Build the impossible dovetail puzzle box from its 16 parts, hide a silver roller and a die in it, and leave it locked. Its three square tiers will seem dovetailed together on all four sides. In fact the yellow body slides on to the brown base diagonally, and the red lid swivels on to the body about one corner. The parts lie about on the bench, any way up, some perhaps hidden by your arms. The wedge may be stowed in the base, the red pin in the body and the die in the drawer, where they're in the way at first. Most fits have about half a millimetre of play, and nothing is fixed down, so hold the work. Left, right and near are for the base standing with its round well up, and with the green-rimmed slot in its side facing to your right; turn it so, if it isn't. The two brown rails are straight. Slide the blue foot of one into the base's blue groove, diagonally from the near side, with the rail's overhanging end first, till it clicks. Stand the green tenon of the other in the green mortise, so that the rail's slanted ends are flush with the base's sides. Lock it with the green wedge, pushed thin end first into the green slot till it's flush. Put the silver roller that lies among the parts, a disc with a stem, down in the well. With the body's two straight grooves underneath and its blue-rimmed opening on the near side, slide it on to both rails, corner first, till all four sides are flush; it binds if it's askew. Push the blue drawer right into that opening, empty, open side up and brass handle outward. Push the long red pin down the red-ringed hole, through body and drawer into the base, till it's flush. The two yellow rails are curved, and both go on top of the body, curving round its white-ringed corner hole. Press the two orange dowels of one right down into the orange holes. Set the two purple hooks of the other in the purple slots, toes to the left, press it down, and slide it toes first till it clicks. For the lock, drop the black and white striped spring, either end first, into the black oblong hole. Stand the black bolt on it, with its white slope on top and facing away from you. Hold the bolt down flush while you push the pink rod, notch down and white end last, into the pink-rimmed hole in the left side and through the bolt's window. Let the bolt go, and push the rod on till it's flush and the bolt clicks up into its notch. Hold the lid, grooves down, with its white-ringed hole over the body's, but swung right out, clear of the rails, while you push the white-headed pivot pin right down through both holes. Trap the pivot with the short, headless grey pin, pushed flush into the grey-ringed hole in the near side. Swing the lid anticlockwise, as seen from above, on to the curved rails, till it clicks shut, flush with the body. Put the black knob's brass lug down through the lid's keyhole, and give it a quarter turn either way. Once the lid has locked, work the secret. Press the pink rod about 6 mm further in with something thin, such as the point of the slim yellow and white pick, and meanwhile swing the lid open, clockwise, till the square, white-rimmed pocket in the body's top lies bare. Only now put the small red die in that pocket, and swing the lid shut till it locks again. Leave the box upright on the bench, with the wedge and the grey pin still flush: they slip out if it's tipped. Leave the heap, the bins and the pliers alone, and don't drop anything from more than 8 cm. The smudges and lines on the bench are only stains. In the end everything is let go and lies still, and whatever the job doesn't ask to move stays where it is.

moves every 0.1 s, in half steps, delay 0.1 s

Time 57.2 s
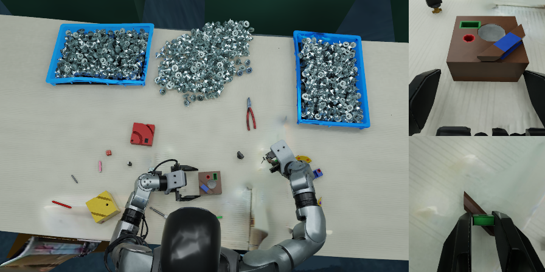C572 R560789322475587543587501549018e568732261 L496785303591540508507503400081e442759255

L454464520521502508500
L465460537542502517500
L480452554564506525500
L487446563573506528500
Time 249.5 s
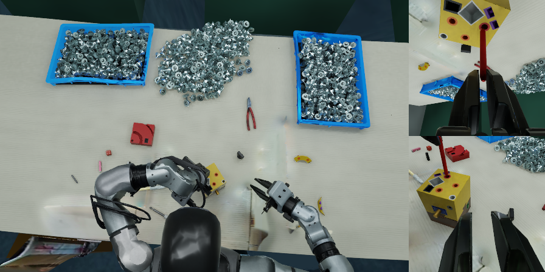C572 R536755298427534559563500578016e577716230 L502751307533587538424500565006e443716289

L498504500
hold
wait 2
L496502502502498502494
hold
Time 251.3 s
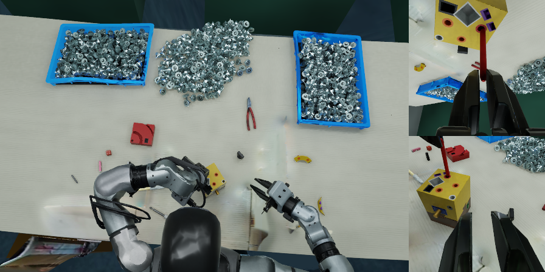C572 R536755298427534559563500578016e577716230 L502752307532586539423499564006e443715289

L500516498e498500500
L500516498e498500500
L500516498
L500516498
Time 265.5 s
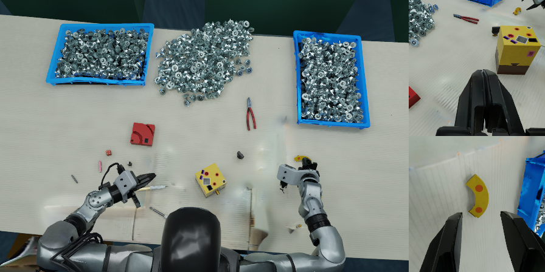C572 R583781318515576563516435574034e575725247 L465754304581532548551501414000e416707252

R504494506 L496502498
R504494506 L496502498
R502494506 L496502500
R502492506 L496502500
R502492506 L496502500
R502494506 L496502500
R502494506 L496502500
R502494506 L496502500
R502494506
R502494506
R502492506
R502494506
R502492506
R502494506
R502494506
R502492506
R502492506
R502494506
R502494506
R502494506
R502492506
R502494506
R502494504
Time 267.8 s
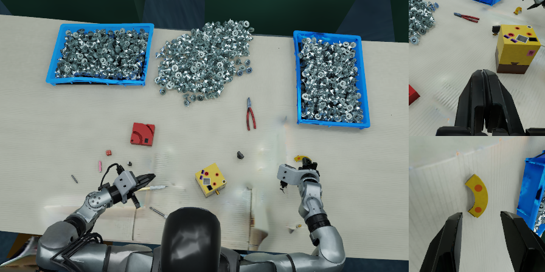C572 R583781318515576563515435574034e575725247 L465754303581533549552500414000e416707252

R502494504
R507508513506498498500
R510518519508496497500
R512520521510496497500
R511516517506496496500
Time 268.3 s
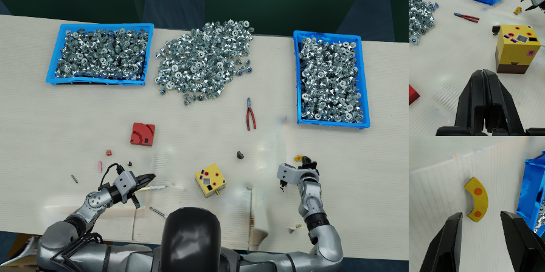C572 R584783320515574565515433573034e574727248 L465754303581533549552500414000e416707252

R509514517504498498500
R507512515
R507508511502498498500
R505506510
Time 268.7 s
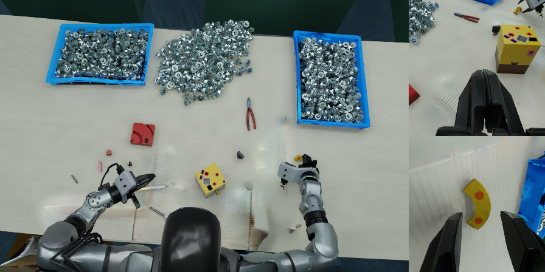C572 R585786323515573567514432572034e573730250 L465754303581533549552500414000e416707252

R503506512
R501508514
R503506512
R503504508
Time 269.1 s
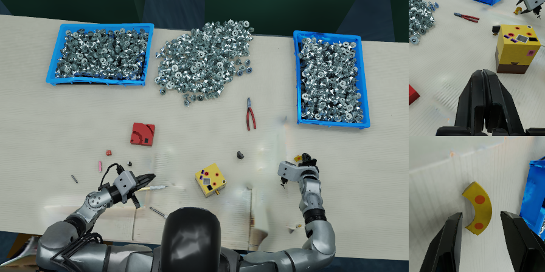C572 R585788324514573567513431571034e572731252 L465754303581533549552500414000e416707252

R502500504
hold
hold
hold
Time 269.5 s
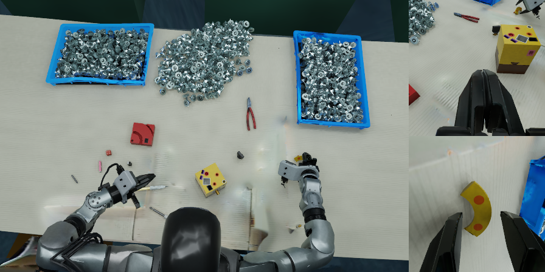C572 R586788325515572568513431571034e572732253 L465754303581533549552500414000e416707252

R498498502
R496498502496500500500
R496498502496500500466
R496500502498500500466
R500498502500500500479
R500498502500500500485
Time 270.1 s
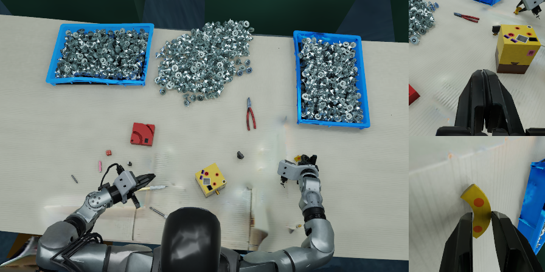C572 R585788325514573566513432572016e572731253 L465754303581533549552500414000e416707252

R500498502500500500485
R500498502500500500485
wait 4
R498474500
R494448501
R467430495494486497490
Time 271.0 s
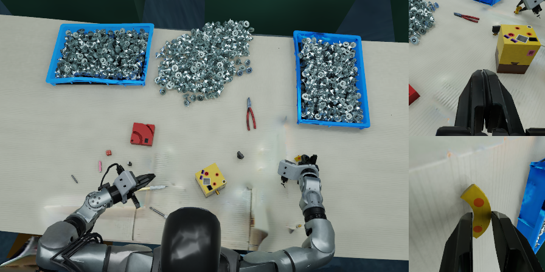C572 R585786325514574566511433573016e572730253 L465754303581533549552500414000e416707252

R443428489487472493490
R410436479479456488490
R389442473475446486490
R379450470470440482490
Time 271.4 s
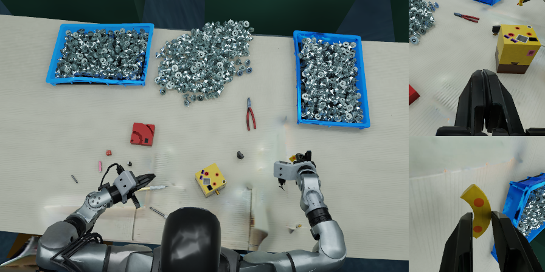C572 R575775322507579561495439579016e575721250 L465754303581533549552500414000e416707252

R379458464468436481490
R376466462466436481490
R380468460466436479490
R382472460466436479490
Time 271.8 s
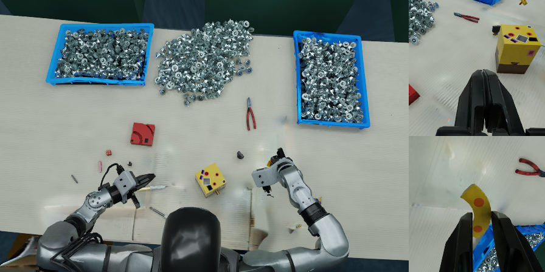C572 R553766317495589546458457580016e575716254 L465754303581533549552500414000e416707252

R382476458466434479490
R384480456466434477490
R384482456464436477490e445486585
R386488455462436477490e429476588
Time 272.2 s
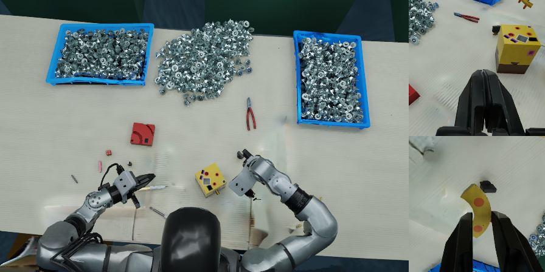C572 R531760312492596526424477561016e568717266 L465754303581533549552500414000e416707252

R392500453460438477490
R416518457464452483490
R443518471477468488490
R471514484485482491490e466480521
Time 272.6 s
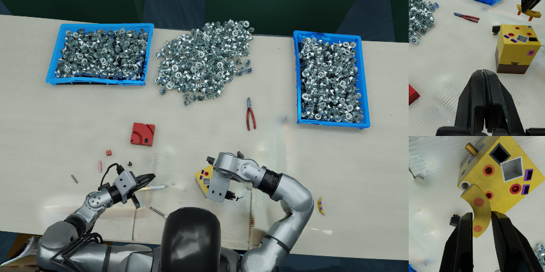C572 R513760305498600506406496533016e556714280 L465754303581533549552500414000e416707252

R475508488490486495490e473476514
R485506491494492499490
R487506491494496501490
R490502495
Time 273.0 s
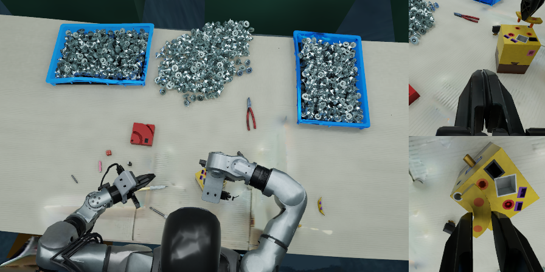C572 R510761304502600501404502526016e551711282 L465754303581533549552500414000e416707252

R490498497e494486502
R492496499e496484502
R494498499
R496500498
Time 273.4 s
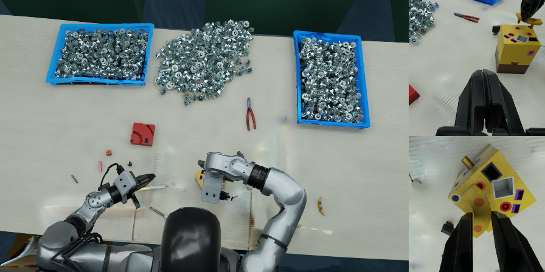C572 R509762303502600500403502525016e551710283 L465754303581533549552500414000e416707252

R496498500
R496496500
R496496498
R496496498
R496496498
R494496499
R494496499
R496496500
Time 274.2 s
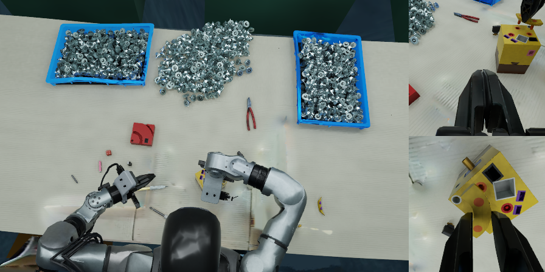C572 R509762303502600500403502526016e551710283 L465754303581533549552500414000e416707252

R496496500
R496496500
R496496500
R496496500
R496496500
R496498500
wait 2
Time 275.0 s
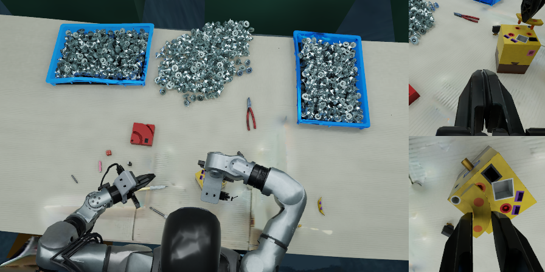C572 R509761303502600500403501526016e550710283 L465754303581533549552500414000e416707252

hold
R498502500
R498506500502500498490
R498510500504502498490
R498514500504502496490e490480503
R500512500e492478503
R504510498
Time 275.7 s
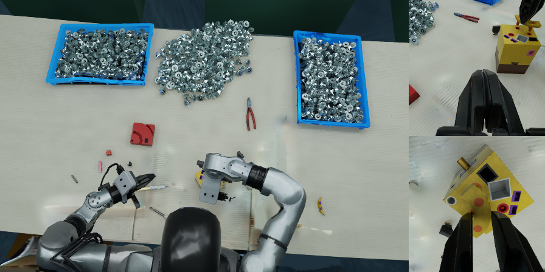C572 R508762304502600503404501527016e550709283 L465754303581533549552500414000e416707252

R503510494
R502504498
hold
hold
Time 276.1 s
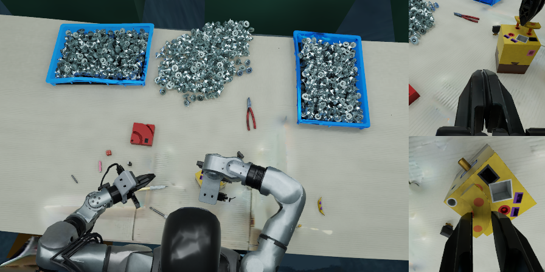C572 R509763303503600502404502527016e549707283 L465754303581533549552500414000e416707252

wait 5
R502502498
R502504498
hold
Re498488500
Re498488500
hold
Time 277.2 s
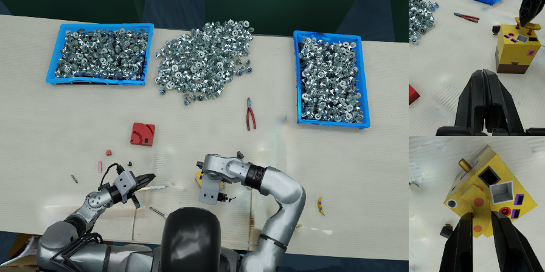C572 R508763303503600502404503527016e549707283 L465754303581533549552500414000e416707252

R504502500
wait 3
R502502502
hold
R502506502
R502508502e494486501
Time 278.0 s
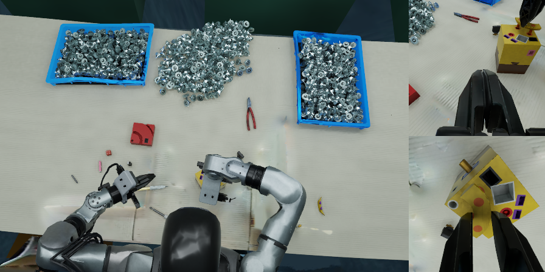C572 R509764303503600501404503527016e549706283 L465754303581533549552500414000e416707252

R502510502e492484501
R502512498
R502516496
R500500500500500500490
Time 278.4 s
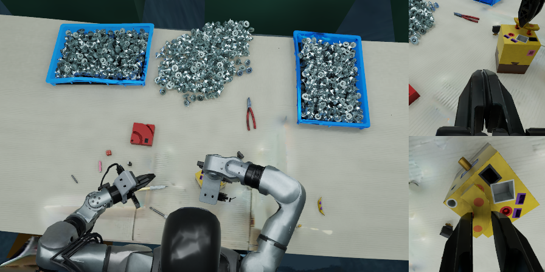C572 R509764304503600503404502527016e548703283 L465754303581533549552500414000e416707252

hold
R500500498
hold
R502498498
R502498496
R502498496
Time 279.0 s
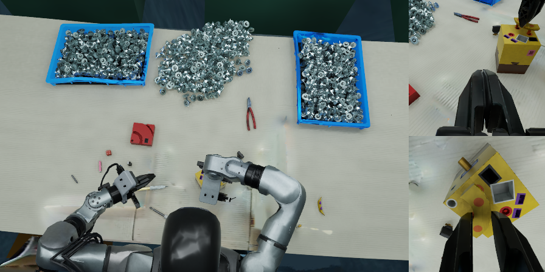C572 R509764304503600502404502527016e548703283 L465754303581533549552500414000e416707252

R500498496
R500502498
R500504498e496488500
R500506500e494488501
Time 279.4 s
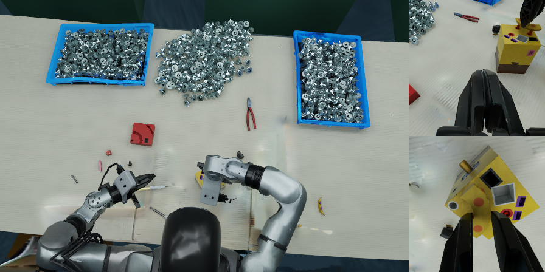C572 R509764303503600502404502527016e548703283 L465754303581533549552500414000e416707252

R502510498
R502510498
R500506498
hold
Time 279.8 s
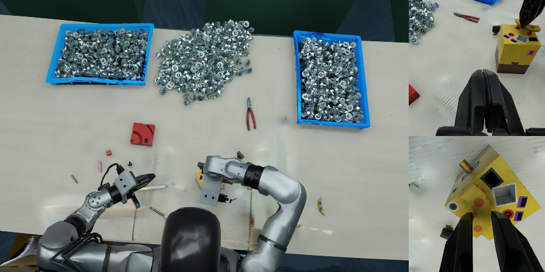C572 R509764303503600503404502527016e548702283 L465754303581533549552500414000e416707252

hold
hold
hold
hold
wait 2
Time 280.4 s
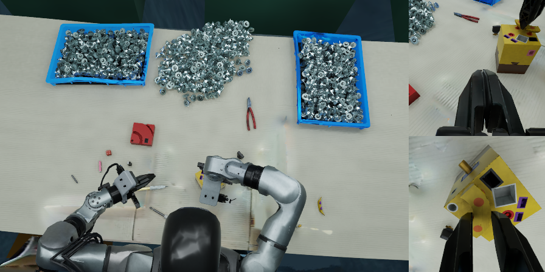C572 R509765303503600503404502527016e548702283 L465754303581533549552500414000e416707252

hold
R500504500
R500510500
R500512500
R500514500
R500508500
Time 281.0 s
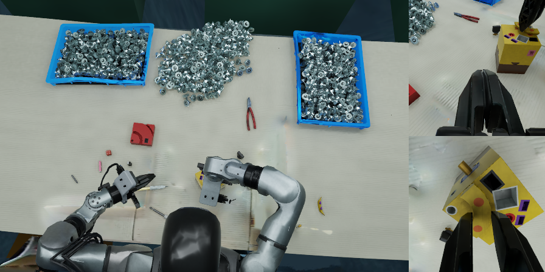C572 R509766303503600502404502527016e548703283 L465754303581533549552500414000e416707252

R500504502
R500504500
R502504500
R502504500
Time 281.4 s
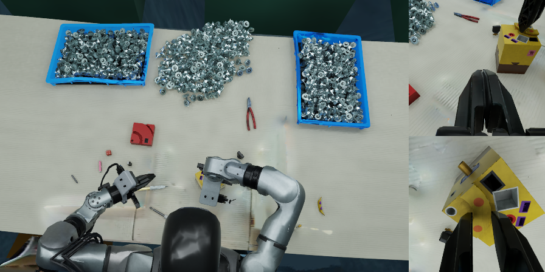C572 R509767303503600502404502527016e547703283 L465754303581533549552500414000e416707252

R500504500
R502504500
R500504500
R502502500
R502500500
R502500500500500500514
R500500500500500500508
R500500502500500500506
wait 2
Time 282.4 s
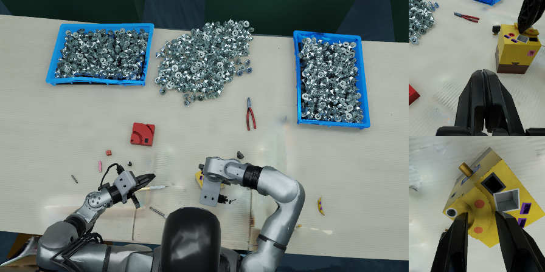C572 R509767303503600502404502527024e547703283 L465754303581533549552500414000e416707252

hold
hold
hold
hold
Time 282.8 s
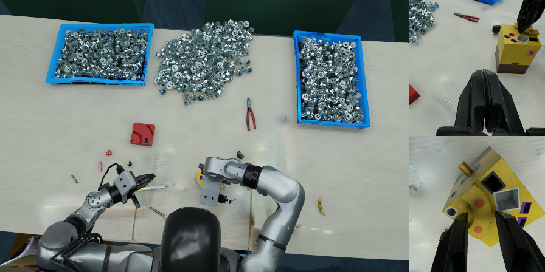C572 R509767303503600502404502527024e547703283 L465754303581533549552500414000e416707252

hold
R496476498
R492454497
R471452494492518525500
R455464494482534548500
R450476500477550560510
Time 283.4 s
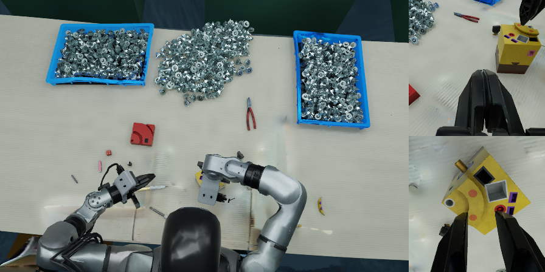C572 R507761303497600500405497531024e549701282 L465754303581533549552500414000e416707252

R451478510477554562510
R466478521479560558507
R478478528479562556500
R497482536478566550500
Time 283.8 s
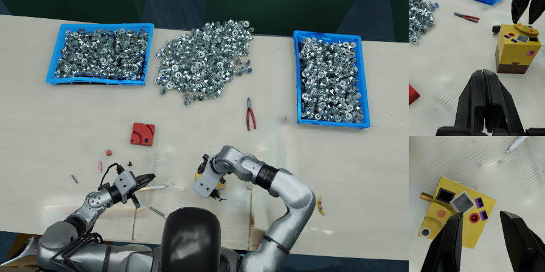C572 R500759304462592494426474562033e555705279 L465754303581533549552500414000e416707252

R511486541478568548500
R532492543479572542500
R546496544479574540500
R564504541479574534500
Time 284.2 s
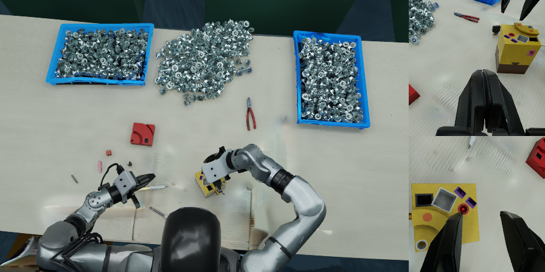C572 R504759311439579504467470589034e562709274 L465754303581533549552500414000e416707252

R575510538479574532500
R595518532478576526500
R606522525478578524500
R615526512479576518500
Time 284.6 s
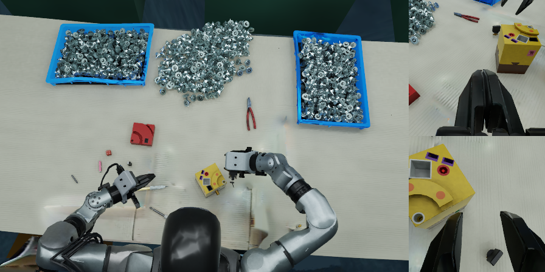C572 R519763316433571523514481597034e569711266 L465754303581533549552500414000e416707252

R619528504479572514500
R622530490481568510500
R623534480481566508500
R622534468482562505500
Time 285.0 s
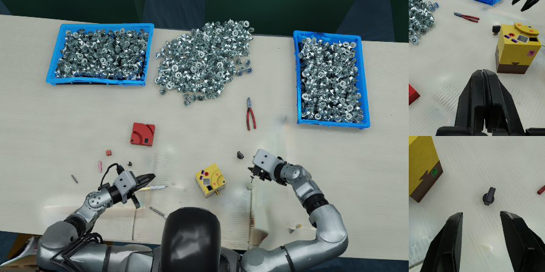C572 R540769315443571541555495584034e573710257 L465754303581533549552500414000e416707252

R619532462482560504500
R620530452482558500500
R620528446482558498500
R619526436484556495500
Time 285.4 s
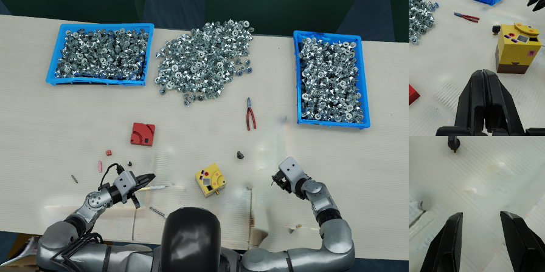C572 R561775308459576550580503560034e575708250 L465754303581533549552500414000e416707252

R616524428483554493500
R616520420483554491500
R613518414483552491500
R600512419485546491500
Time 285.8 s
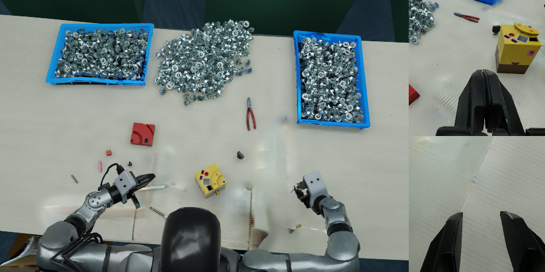C572 R580779296478582552595505532034e576705245 L465754303581533549552500414000e416707252

R586508427487540491500
R565504442489530491500
R552504451491524493500
R537502465494516495500
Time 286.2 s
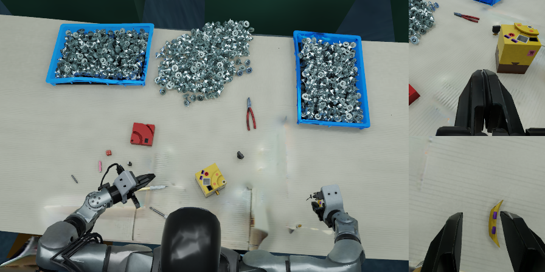C572 R591781286491586550599502513034e576703242 L465754303581533549552500414000e416707252

R530500471494512495500
R522498478496508496500
R518500478496506496500
R516500481496506496500
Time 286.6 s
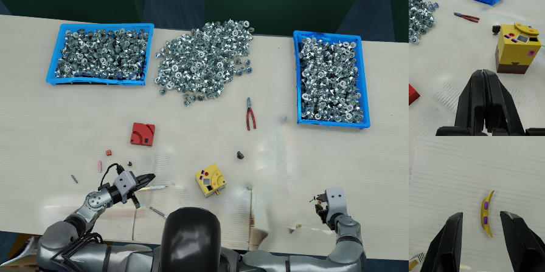C572 R594781284494587549600502509034e576703242 L465754303581533549552500414000e416707252

R515500483496506496500
R515500483496506496500
R515500483496506498500
R513500485496504498500
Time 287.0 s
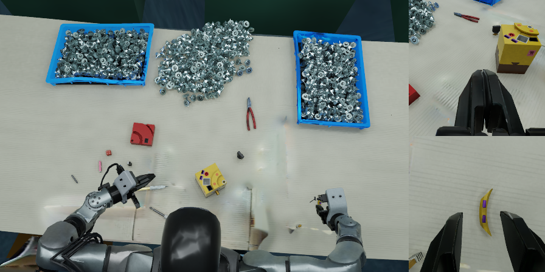C572 R594781284495587549600501508034e576703242 L465754303581533549552500414000e416707252

R513500485496504498500
R513500485496504496500
R513500485496504496500
R511500485496504498500
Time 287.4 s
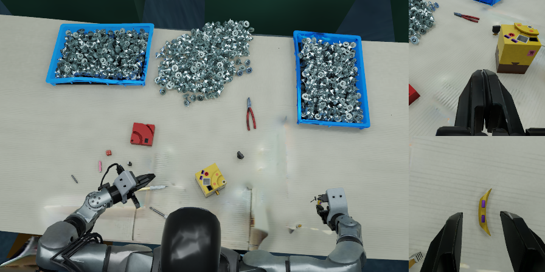C572 R594781284495587549600501508034e576703242 L465754303581533549552500414000e416707252

R511500483
R511500485
R511500485
R513500485496504496500
R513500485498504496500
R513500485
R511500485
R511500483496504498500
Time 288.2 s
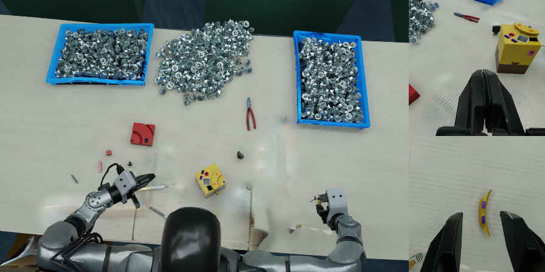C572 R594781284495587550600501508034e576703242 L465754303581533549552500414000e416707252

R511500483496504498500
R513500483496504498500
R513500483496504496500
R513500483496504496500
R513500483496504496500
R513500483496504498500
R511514491496504498489
R508526499498504498489
R508530503498504498493
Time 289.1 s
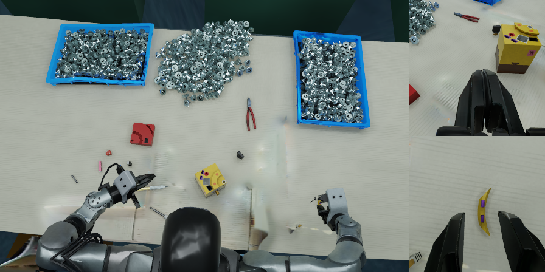C572 R594782284495587549600501508027e576704242 L465754303581533549552500414000e416707252

R510526503
R510522501
R508518499
R508514497
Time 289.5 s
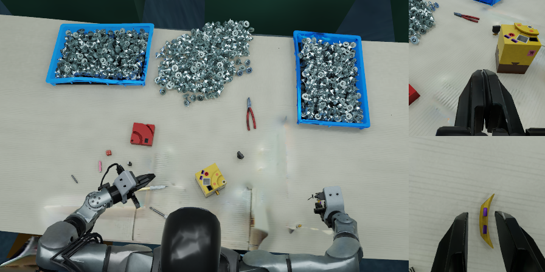C572 R594786286495587549600501508024e576707244 L465754303581533549552500414000e416707252

R508514497
R508514497
R508514497
R508512495
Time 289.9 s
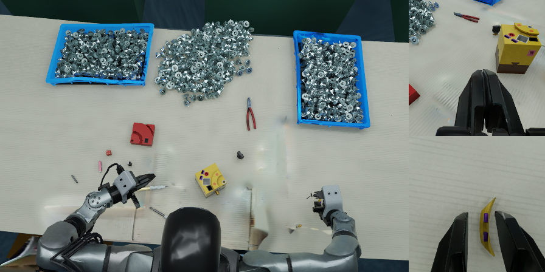C572 R594788288495587549600501508024e576709245 L465754303581533549552500414000e416707252

R507508493
R507506491
R507504491
R507504491
